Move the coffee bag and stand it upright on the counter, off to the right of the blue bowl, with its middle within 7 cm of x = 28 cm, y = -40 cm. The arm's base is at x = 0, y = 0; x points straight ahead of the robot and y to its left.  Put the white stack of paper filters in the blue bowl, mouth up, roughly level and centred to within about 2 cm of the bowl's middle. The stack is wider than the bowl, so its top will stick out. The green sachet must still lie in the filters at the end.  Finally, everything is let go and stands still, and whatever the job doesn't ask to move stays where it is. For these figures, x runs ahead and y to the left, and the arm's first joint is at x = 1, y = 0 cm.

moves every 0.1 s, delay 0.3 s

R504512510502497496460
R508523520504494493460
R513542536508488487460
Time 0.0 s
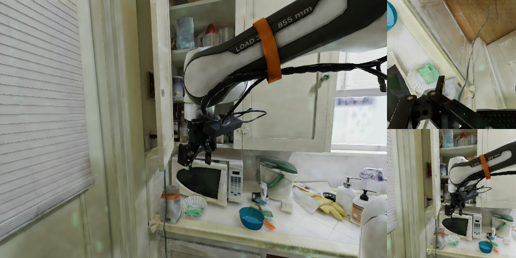C506 R505549360499598518429512430088e596476271

R517555549510483483460
R518564555513478479467
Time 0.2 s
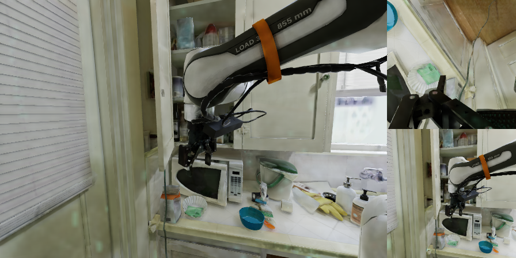C506 R505550361500598518430513430080e596476271

R518567557513474477478
R515565554514471477488
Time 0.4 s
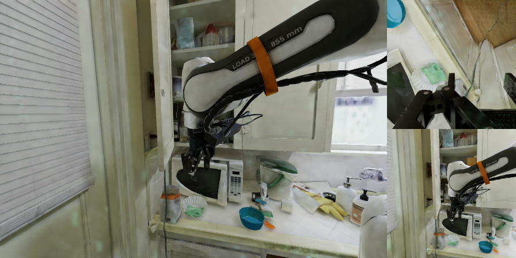C506 R507556366505597523435520427060e594475273

R512561551513469477500
R509556546513468477500
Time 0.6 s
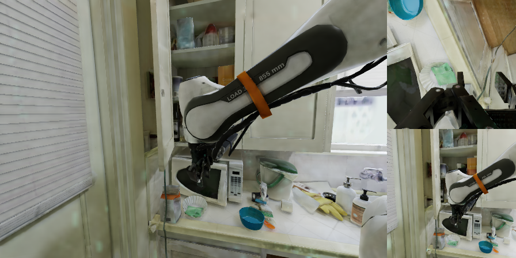C506 R510565374513594530445532423039e589473277

R507552543512468478500
R505549539512469479500
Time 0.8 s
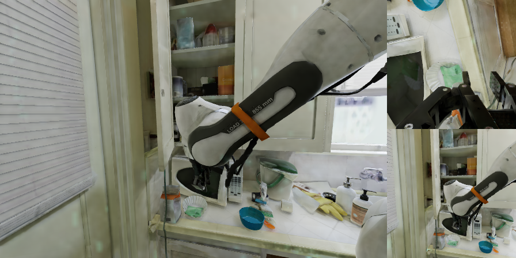C506 R513575382519590540461544419032e583472283

R503548537512469480500
R500546534512469481500
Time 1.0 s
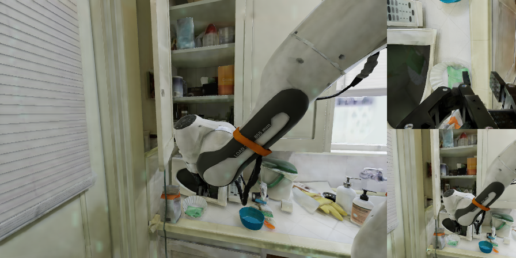C506 R515584389522584550482554418032e578471288

R498546532511469482500
R496544531510469483500
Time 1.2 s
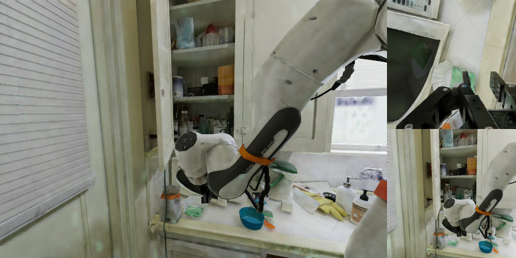C506 R516591395523577559502561420032e574472295

R494542532510469483500
R493539533511469483500
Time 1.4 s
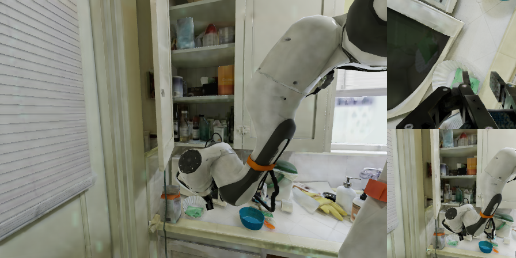C506 R518598400521570568522564427032e570472302

R493537534512469482500
R492537533512469483500
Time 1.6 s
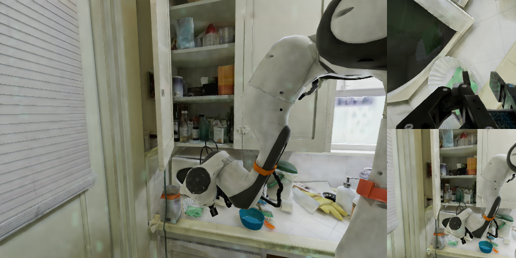C506 R518604404515565575541565436032e568474310

R493537531512470483500
R493532527510474485500
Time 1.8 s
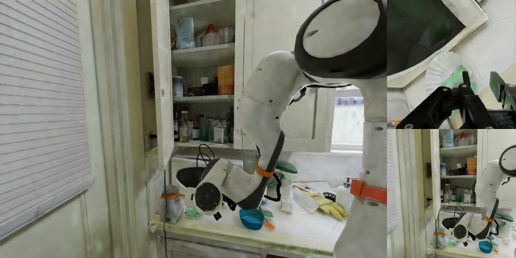C506 R518610407508559580557563448032e565476317

R494528523508478488500
R494517517506486492500
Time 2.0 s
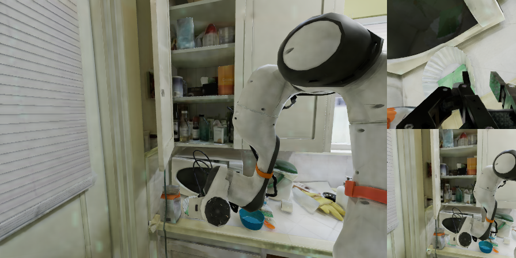C506 R518615411500553585571559463032e564478324

R495508513504493496500
R496501510502497498500
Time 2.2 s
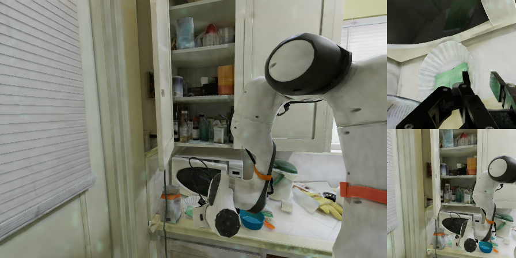C506 R518620414492549587580555476032e562481330

R496497508502498499500
R497496507502498499500
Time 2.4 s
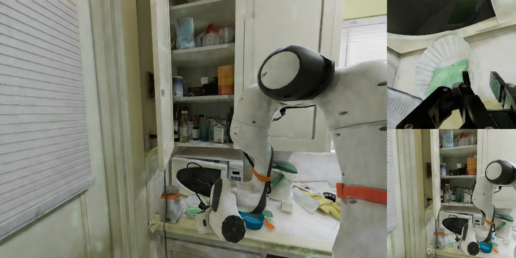C506 R517623416488548587583553483032e562484334

R498497506
R499498505
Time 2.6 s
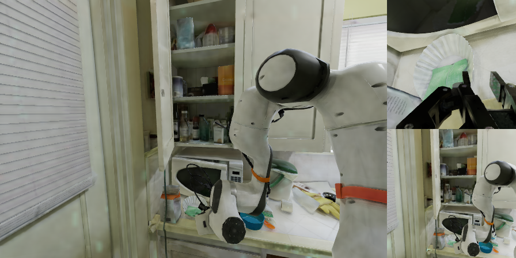C506 R517624417487548587584552484032e561484335

R501499504
R501500503
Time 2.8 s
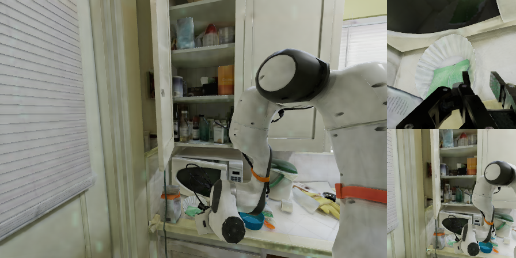C506 R516624417486547587584552485032e561484335

R501501501
hold
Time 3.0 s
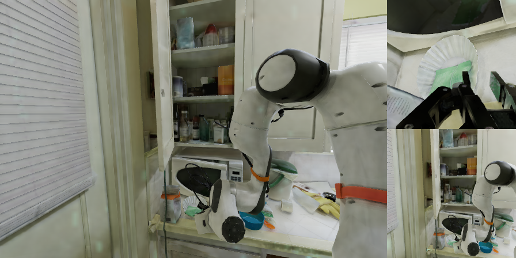C506 R516623418486546587584552486032e561484335

hold
hold
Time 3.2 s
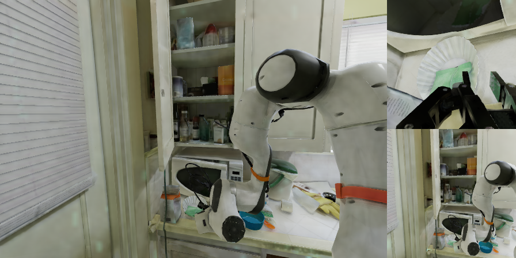C506 R516623418486546588584552486032e561484335

hold
hold
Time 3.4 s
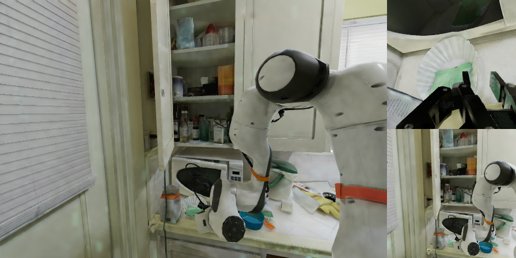C506 R516623418486546588584552486032e561485335

hold
R501506508499499502500
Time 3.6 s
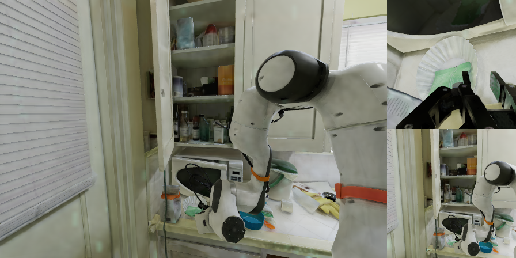C506 R516623418486546587584552486032e561485336

R502513517499498504500
R502521529498498505500
R501528537497499505500
R497529536497500504500
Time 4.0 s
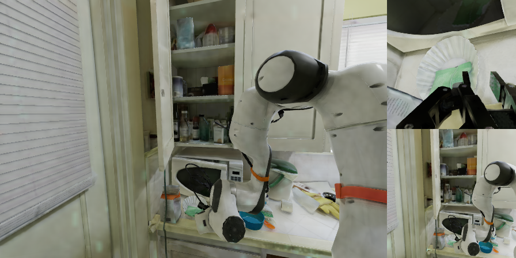C506 R516623419485546587585552487032e561485336

R493528532497500504500
R491523523497500503500
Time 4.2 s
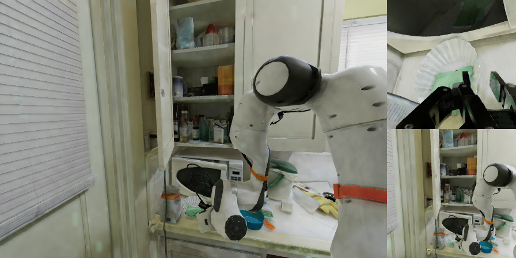C506 R517625423483545588584553489032e562487339

R492517516496500503500
R494511510496501503500
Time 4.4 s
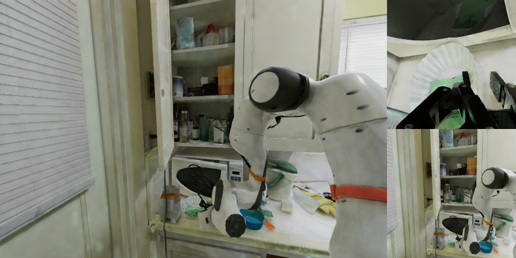C506 R517628429482545588584553490032e562490344

R495507506497500503500
R497504502497500502468
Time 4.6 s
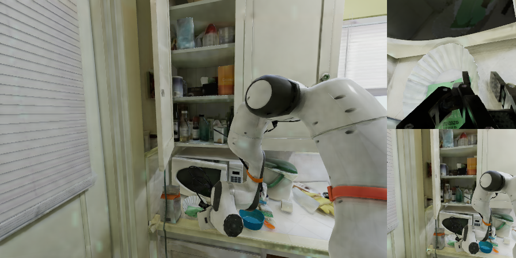C506 R516632433482545588584554490032e561494348

R498503500497500502468
R499503498497501502471
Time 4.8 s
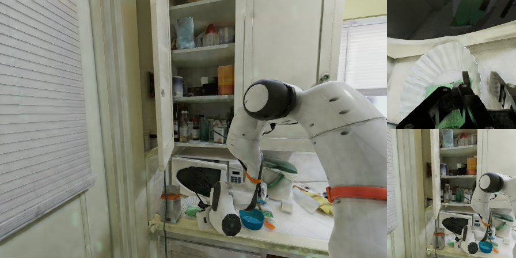C506 R516633435482545587583554489032e561495349

R499502498497501502481
R499502498497500502491
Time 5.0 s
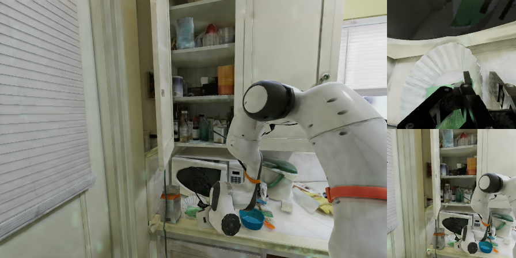C506 R515633435482545587583554490024e561496350

R500503497497500502500
R500503497
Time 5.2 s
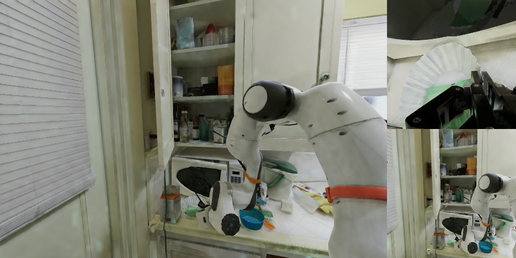C506 R515633435482545587583554489006e561496350

R500503497
R500503497
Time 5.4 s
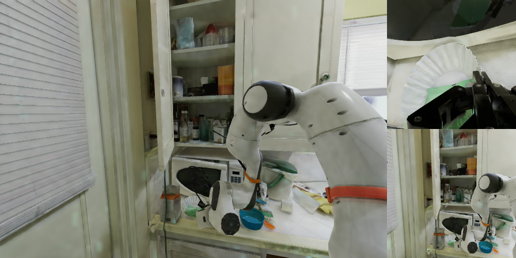C506 R515633436481545587583555489004e561496350

R500502497
R500502497
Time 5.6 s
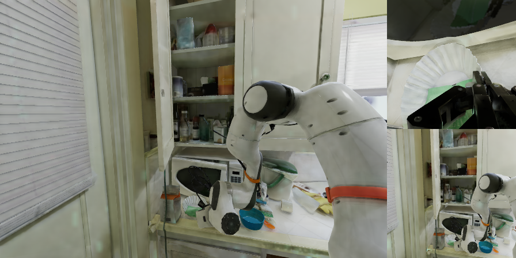C506 R515633436481546587582556489004e561496350

R500502497
R500502497
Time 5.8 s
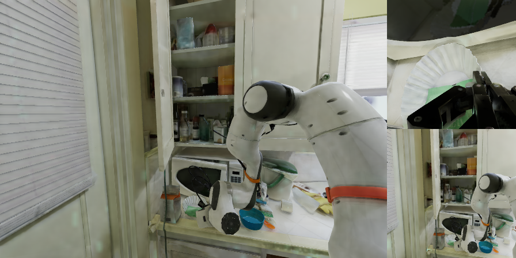C506 R515633436481546587582556488004e561496350

R500503497
R500502497
R500502497
R500502497
R500502497
R500502496
R500502496
R501489487499501499496
R501476478
R504468455499505500496
R506462434500508499496
R512460418501512499497
R517457412503514498497
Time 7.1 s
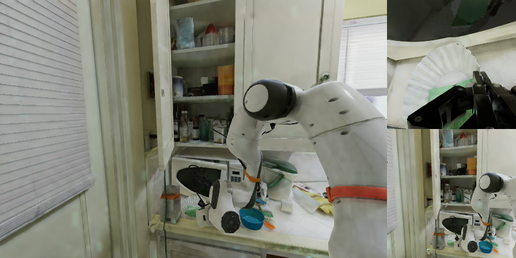C506 R515632434482547587582556487004e561494348

R539455419506522498497
R560454427507529497497
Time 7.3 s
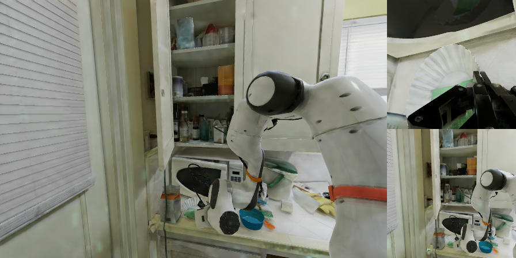C506 R515630426485549586580557482003e561490343

R578456439507535497497
R588457448507538496497
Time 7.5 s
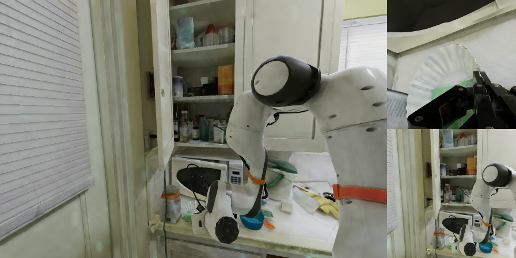C506 R515627414491551586578557475003e560485336

R592460458507540496497
R593462463507540496497
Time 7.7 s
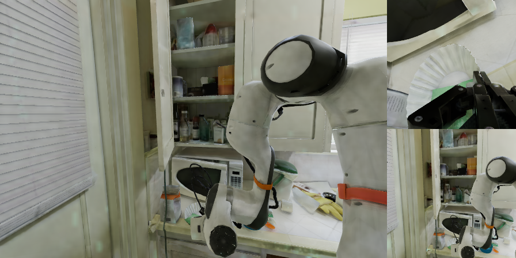C506 R522623403505550586573557463003e560481328

R593469475506540496497
R594475485506539496497
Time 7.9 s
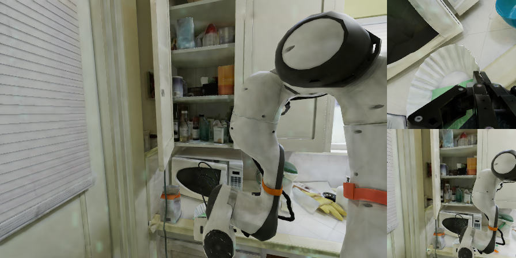C506 R533619395522550584565557449003e561478321

R584486507504533496497
R575496525503528496497
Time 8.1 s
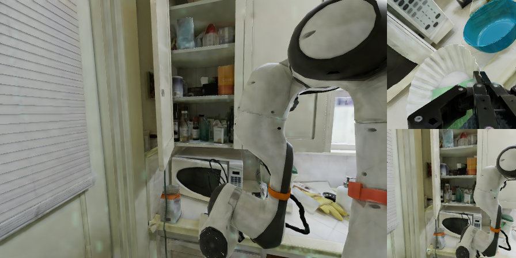C506 R545616391539548578553558438003e562476316

R560502532502522497497
R547507533502518496497
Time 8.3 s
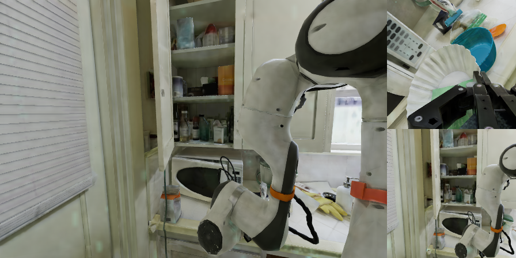C506 R557614389553546571541559431003e564475315

R529513523501511496497
R517516513501506495497
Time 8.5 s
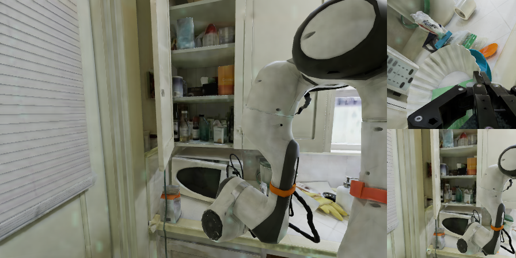C506 R567613393562546564531560426003e566476317

R510515505501503496497
R507512501502502496497
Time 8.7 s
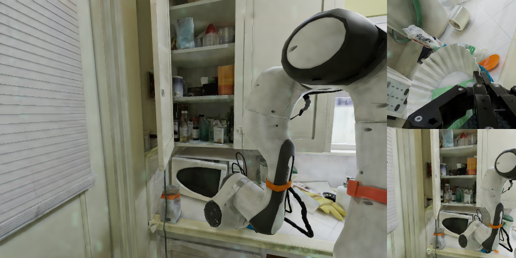C506 R573614398567546558525560424003e566477322

R507505501502502496497
R507500501502501496497
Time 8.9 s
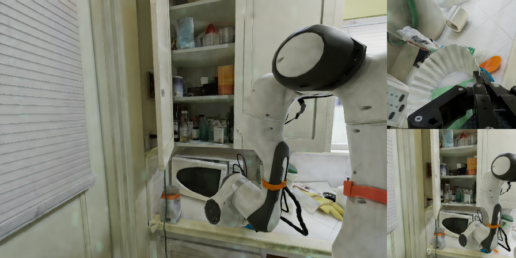C506 R575618400569546556523560423003e565479326

R507496502502501496497
R508493501503501496497
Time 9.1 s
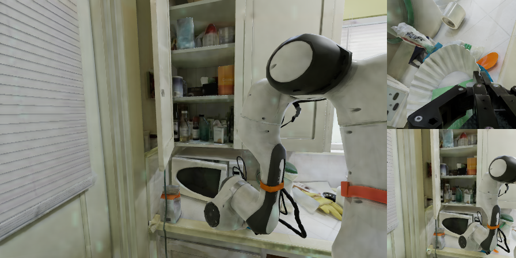C506 R575620400569547556522559423003e564480329

R508493501503501496497
R509493500503501496497
